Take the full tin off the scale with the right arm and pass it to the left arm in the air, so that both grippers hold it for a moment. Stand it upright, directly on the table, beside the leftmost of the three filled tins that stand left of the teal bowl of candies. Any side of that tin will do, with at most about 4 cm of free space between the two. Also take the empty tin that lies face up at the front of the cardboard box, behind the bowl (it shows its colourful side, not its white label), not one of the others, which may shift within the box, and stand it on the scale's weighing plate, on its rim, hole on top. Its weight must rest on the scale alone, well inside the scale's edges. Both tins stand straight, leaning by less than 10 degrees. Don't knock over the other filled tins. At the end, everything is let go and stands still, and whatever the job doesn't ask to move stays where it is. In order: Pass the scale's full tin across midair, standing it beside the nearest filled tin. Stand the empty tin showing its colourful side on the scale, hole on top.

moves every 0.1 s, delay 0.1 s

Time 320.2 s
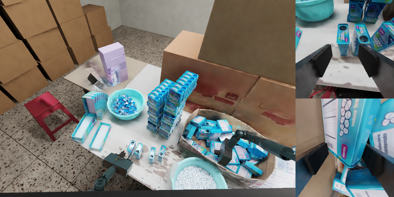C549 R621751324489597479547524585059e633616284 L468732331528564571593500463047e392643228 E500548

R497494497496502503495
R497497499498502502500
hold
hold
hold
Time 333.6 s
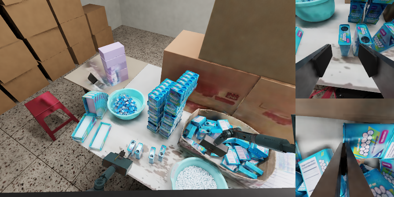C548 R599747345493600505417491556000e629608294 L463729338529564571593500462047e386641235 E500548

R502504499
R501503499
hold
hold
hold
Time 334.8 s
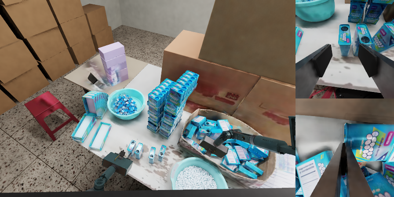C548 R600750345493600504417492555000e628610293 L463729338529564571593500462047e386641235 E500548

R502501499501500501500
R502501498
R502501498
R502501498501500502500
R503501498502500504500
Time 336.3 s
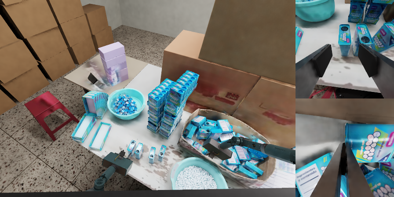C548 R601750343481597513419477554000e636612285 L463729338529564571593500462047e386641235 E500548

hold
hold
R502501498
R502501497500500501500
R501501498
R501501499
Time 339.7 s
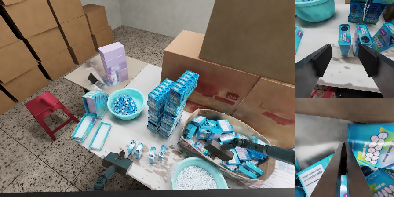C548 R603751342481597512419477554000e637612284 L463729338529564571593500462047e386641235 E500548

hold
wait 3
R498500501
R496500502
R497500503
R498500502
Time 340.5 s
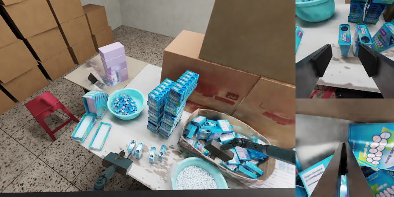C548 R603751342481597512419478554000e637612285 L463729338529564571593500462047e386641235 E500548

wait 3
R499501501501499500500
R497501501
R498500501
hold
hold
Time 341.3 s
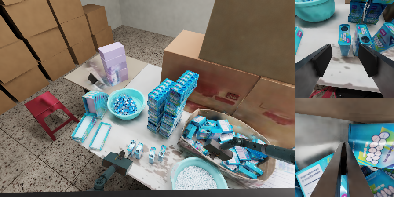C548 R602751342481597512419477554000e636612285 L463729338529564571593500462047e386641235 E500548

hold
R498501501
R497501502
R496500503501500501500
R497500501
hold
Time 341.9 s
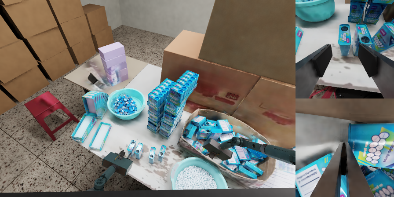C548 R601751343480597513419477554000e635612285 L463729338529564571593500462047e386641235 E500548

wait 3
R499500501
R498501502499501499500
R496501503
R496500504
R498500501
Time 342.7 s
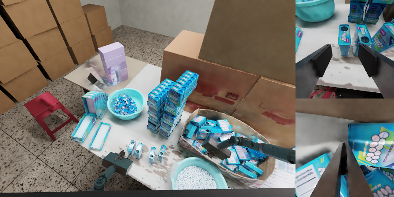C548 R600751344481597513419477554000e634612286 L463729338529564571593500462047e386641235 E500548

hold
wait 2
R499500501
R497500502
R496500503
R497500503
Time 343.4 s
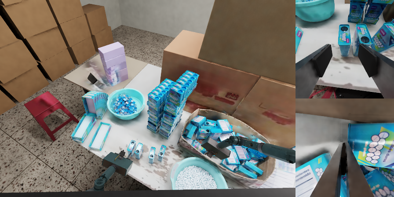C548 R599751345481597513419477554000e633612287 L463729338529564571593500462047e386641235 E500548

R497500502
R498500502
hold
hold
hold
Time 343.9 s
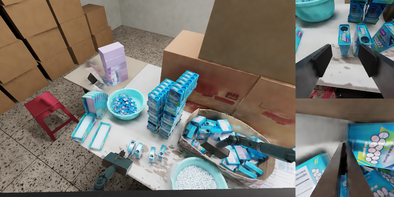C548 R598751346481597513419477554000e632613287 L463729338529564571593500462047e386641235 E500548

R498501502
R496502504500499500500
R495501504
R500500500500500500500
R500500500500500500500
R498501500
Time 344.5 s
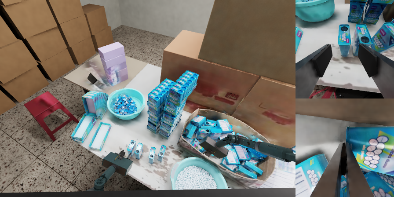C548 R597751346481597512419477554000e631613288 L463729338529564571593500462047e386641235 E500548

hold
hold
hold
R498500502
R497500503
R498500502
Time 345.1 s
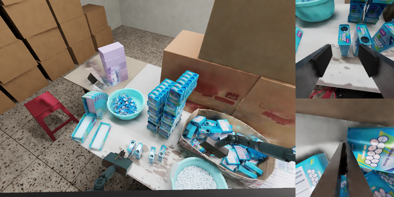C548 R597751347481597512419477554000e631613288 L463729338529564571593500462047e386641235 E500548

R498501502
R497501503
R497501502
R497500502
R497501503
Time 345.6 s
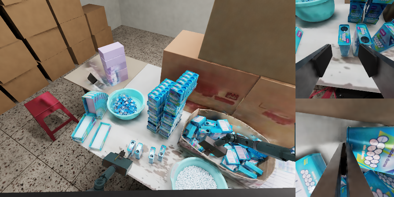C548 R595751348481597513419477554000e629613288 L463729338529564571593500462047e386641235 E500548

R497501502
R497501502
R497502503
R496502503
R498501501
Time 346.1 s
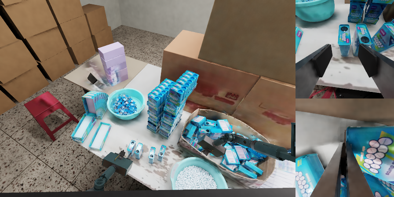C548 R594752349481597513419477554000e627614289 L463729338529564571593500462047e386641235 E500548

R499500500
hold
hold
hold
R499501502
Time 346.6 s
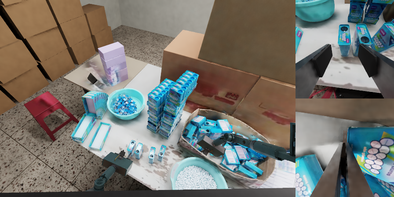C548 R594752349481597513419477554000e626614289 L463729338529564571593500462047e386641235 E500548

R498502503
R497501502
R497502501
R497502502500501499500
R496502503
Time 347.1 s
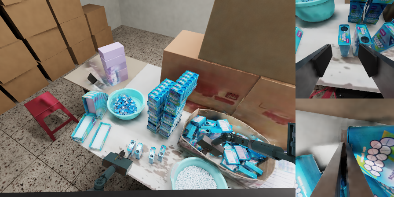C548 R593752350481597513419478554000e624615290 L463729338529564571593500462047e386641235 E500548

R497501502
R498502501
R497502502499500500500
R496502502
R497502502
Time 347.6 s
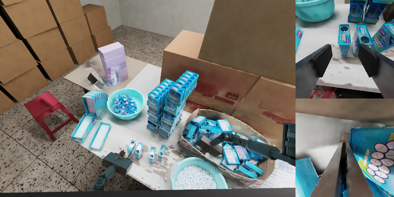C548 R591754350482598511419479555000e621616290 L463729338529564571593500462047e386641235 E500548

R498502502
R497502502
R496502502
R497501502
hold
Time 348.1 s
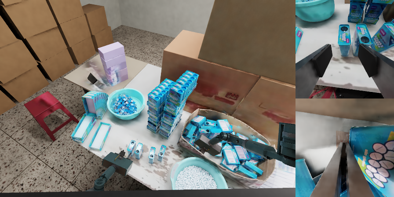C548 R590755351482598512419479555000e617617291 L463729338529564571593500462047e386641235 E500548

hold
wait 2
R498501500500499499500
R497501501
R496501502
R497501503
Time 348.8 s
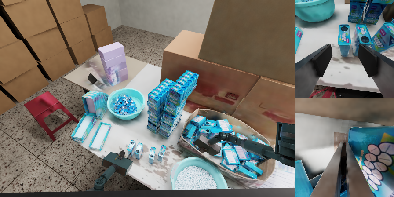C548 R589755352483598511418479554000e616617291 L463729338529564571593500462047e386641235 E500548

R496500502
R497500502
R498500502
R497500502
R498500501
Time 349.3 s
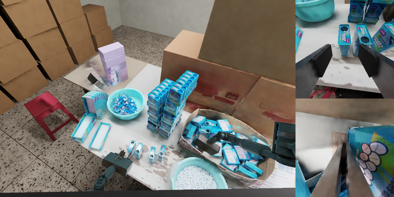C548 R588755353483598511418480554000e613617292 L463729338529564571593500462047e386641235 E500548

hold
hold
hold
R503497499
R506494497
R507491495499500499500
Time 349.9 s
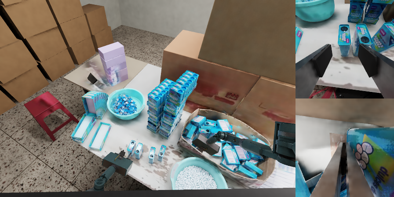C548 R587754352482598511419479554000e615616292 L463729338529564571593500462047e386641235 E500548

R509489496498500498500
R507487498498499498500
R505491499
R503491500499500498500
R502488500498500497500
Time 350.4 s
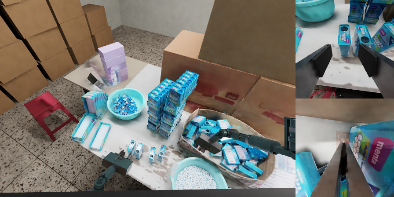C548 R590749351485599509418483555000e623612294 L463729338529564571593500462047e386641235 E500548

R501486501498499497500
R501486501498500497500
R501486500499500497500
R501491501
R502492500499499498500
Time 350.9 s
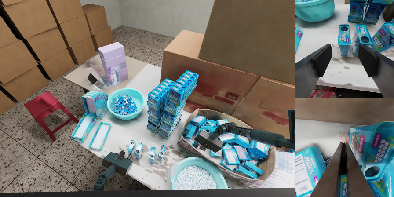C548 R590742351490599506418489555000e627606297 L463729338529564571593500462047e386641235 E500548

R501488500498500497500
R501486501498500497500
R501486501498499497500
R501486500498499497500
R500492501
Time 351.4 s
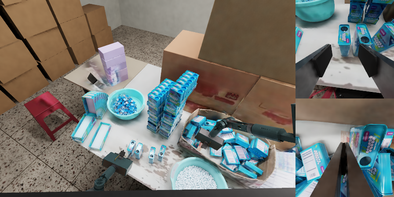C548 R591736351495600502417495555000e628601300 L463729338529564571593500462047e386641235 E500548

R501492502499500498530
R501488501498500497530
R499488501499500498514
R496494504500500499540
R492499506500499500540
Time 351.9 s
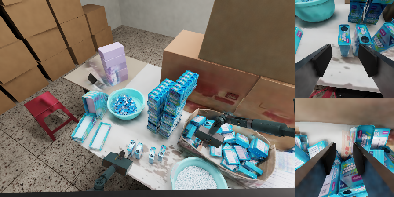C548 R591730351499600500417499556041e629598303 L463729338529564571593500462047e386641235 E500548

R492500506500499500519
R492500505
R494500505
R495500504
R495500504
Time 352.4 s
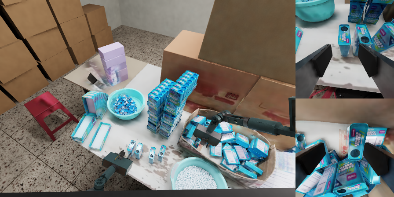C548 R588730354500600500417500555070e625598304 L463729338529564571593500462047e386641235 E500548

R495500504
R496501503
R496501503
R496500502
R496500502
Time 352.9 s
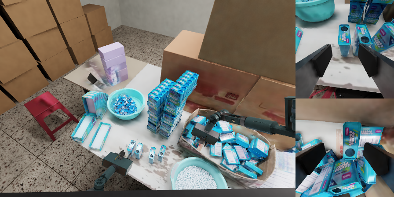C548 R586730356500600500417500555070e623599305 L463729338529564571593500462047e386641235 E500548

R496500502
R497500503
R497500503500499500500
R497501502
R496501502
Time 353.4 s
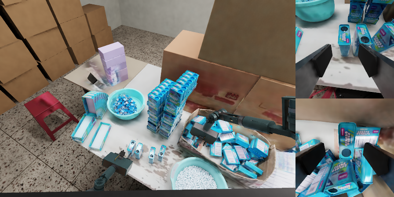C548 R584730357500600500416500555070e620599305 L463729338529564571593500462047e386641235 E500548

R496500502
R496500503
R498500502
hold
hold
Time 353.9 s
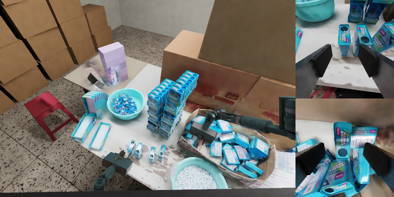C548 R583730358500600500416500555070e618600306 L463729338529564571593500462047e386641235 E500548

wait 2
R501504499
R501507497
R501507497
R500507497
R500506498
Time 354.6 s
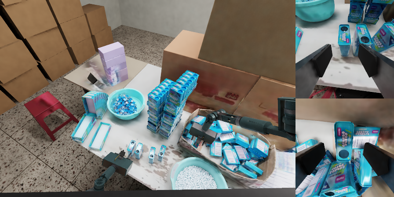C548 R583732357500600500416500555070e618601305 L463729338529564571593500462047e386641235 E500548

R500506499500500499495
R500506499500499499495
R499505499500499500493
R500505500500500500494
R500505500
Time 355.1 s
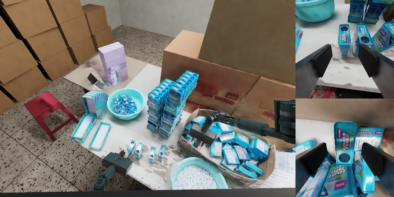C548 R583735357501600500416501554062e615602305 L463729338529564571593500462047e386641235 E500548

R499505499
R499504500
R499504500
R500505500
R500505500
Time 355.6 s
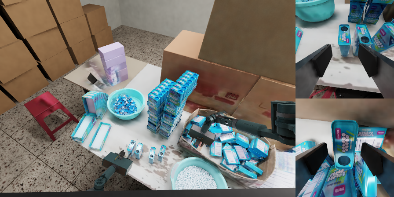C548 R583737357501600500416501554061e613604304 L463729338529564571593500462047e386641235 E500548

R500505500
R500504499
R500502499500500500495
R499501500500500500495
R500501500500500500492
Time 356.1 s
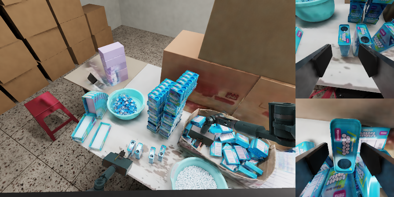C548 R583739357501600500416501554057e612605304 L463729338529564571593500462047e386641235 E500548

R500501500500500500492
R500501500500500500492
R500501500500500500492
R500500500500500500492
R500500500500500500492
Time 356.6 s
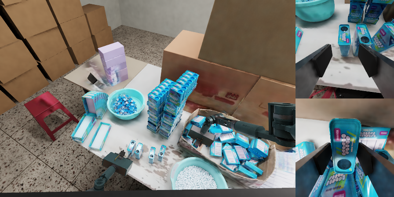C548 R583739357501600500416501554043e611605304 L463729338529564571593500462047e386641235 E500548

R500501500500500500492
R500501500500500500492
R500500500500500500492
R500500500500500500492
R500501500500500500495
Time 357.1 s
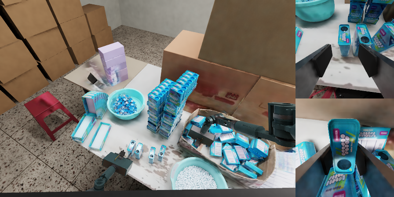C548 R583739357501600500416501554033e611605304 L463729338529564571593500462047e386641235 E500548

R499498501500500501495e501499501
R498490504500500501506e507494503
R497480508e513489505
R495470510501500501500e519482507
R494462509e525476508
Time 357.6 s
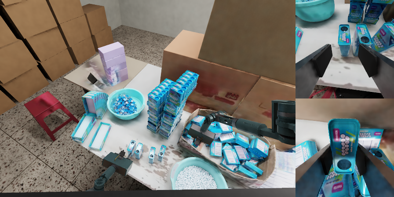C548 R582734358500600499416501554033e615602305 L463729338529564571593500462047e386641235 E500548

R498455506500500501500e529472507
R498451502e531469506
R500450498e532467504
R504451491e533467501
R505452486e531467498
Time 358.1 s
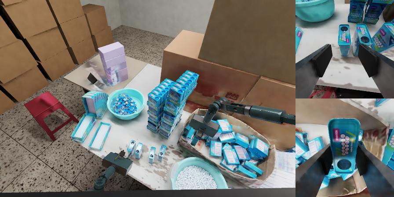C548 R579709358498600500416498554033e629587308 L463729338529564571593500462047e386641235 E500548

R506456483e528469496
R506462483500500499500e524474495
R506468484e519479495
R505476487500501499500e514484495
R504488492e508491497
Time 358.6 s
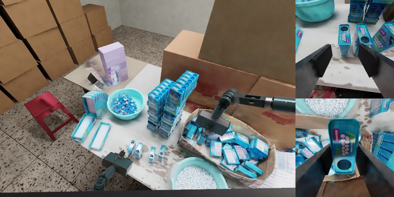C548 R582689350499600499416499554033e642573307 L463729338529564571593500462047e386641235 E500548

R501496497e503497499
hold
hold
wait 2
R502500499e501498500
R509501496501501499500e505493498
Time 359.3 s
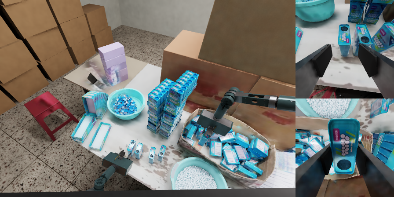C548 R583686348500600499416500554033e644571306 L463729338529564571593500462047e386641235 E500548

R519503490502502498500e510488496
R528504484501504498500e515482493
R536504477501505498500e518477490
R542504470501507498500e521473487
R547504461499509498500e522470484
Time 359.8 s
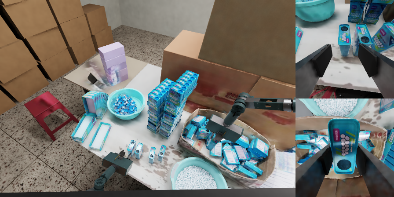C548 R596688340502600502420501560033e651562302 L463730338529564571593500462047e386641235 E500548

R550503453498511499500e522469481
R550501446498513500500e523468478
R547499439497515500500e522469475
R541498437496516501500e520473474
R536496434495517502500e518474473
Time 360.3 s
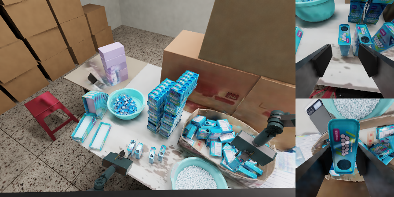C548 R620689312502600497437504577033e662546292 L463730338529564571593500462047e386641235 E500548

R529494435495517502500e516477473
R520493439496517503500e514480474
R513493445496516503500e512484476
R508493455496513502500e509488480
R504495467498510502500e506491486
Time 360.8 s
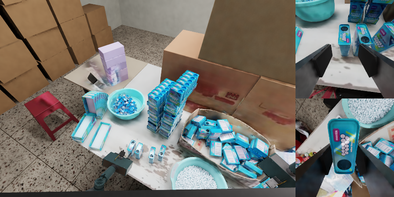C548 R632686280495599489463508592033e670536279 L463730338529564571593500462047e386641235 E500548

R502497481499506501500e503495492
R501499493e501498497
hold
hold
hold
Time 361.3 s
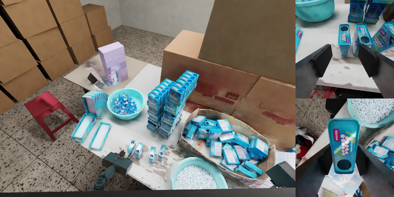C548 R633685273493599488470510595033e671534276 L463730338529564571593500462047e386641235 E500548

hold
R501502501e500502501
R504508501500497499500e499506505
R507515503501494498500e497513510
R508522503501492497500e496519515
R507528503502490497500e494526518
R504534503502488497500e493532519
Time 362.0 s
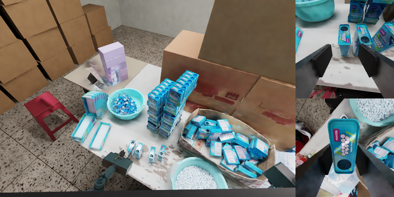C548 R636692275498599490461509592033e670540280 L463730338529564571593500462047e386641235 E500548

R501538502502488498500e492537517
R498541501503488499500e492541514
R494542498503489499500e491543511
R489542496502490500500e491543508
R487538493502491501500e491540503
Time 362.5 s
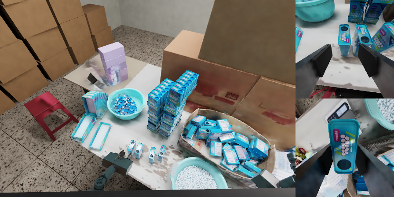C548 R635712276502600496442505581033e666559287 L463729338529564571593500462047e386641235 E500548

R487535491502492502500e492537500
R487529491502494502500e493531498
R489522493502496501500e494524498
R493513494e497514498
R497505497e499505499
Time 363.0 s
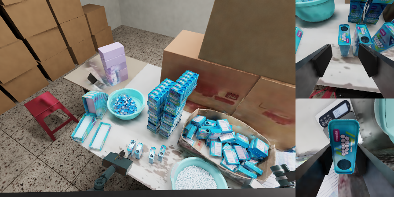C548 R630727273500600500433500574033e662576287 L463729338529564571593500462047e386641235 E500548

hold
hold
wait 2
R500506500
R501511499500500501500
R500509499
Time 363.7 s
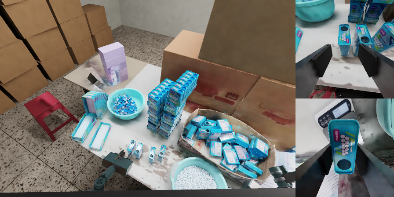C548 R630730273500600500433500574033e662578287 L463729338529564571593500462047e386641235 E500548

R500506499
R500503500500500500532
R500501500500500500532
R500500500500500500514
hold
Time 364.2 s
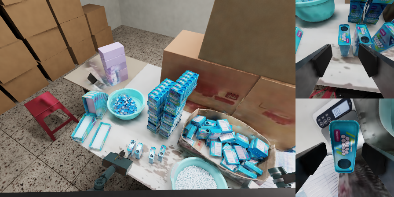C548 R630732273500600500433500574065e661579287 L463729338529564571593500462047e386641235 E500548

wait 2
R500495500
R500489500
R500486501
R501486501
R500486501
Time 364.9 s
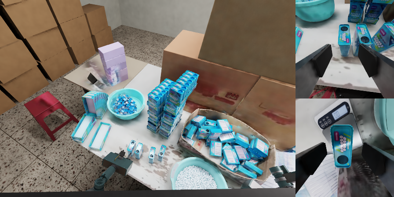C548 R629727273499600500433499574065e662576287 L463729338529564571593500462047e386641235 E500548

R500486500
R500486501
R501487501
R501493501
hold
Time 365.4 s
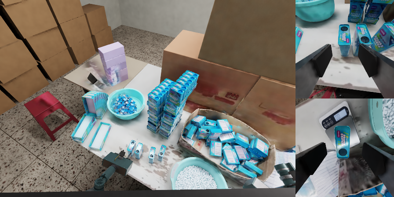C548 R629721273499600500433499574065e665570286 L463729338529564571593500462047e386641235 E500548

hold
hold
hold
hold
hold
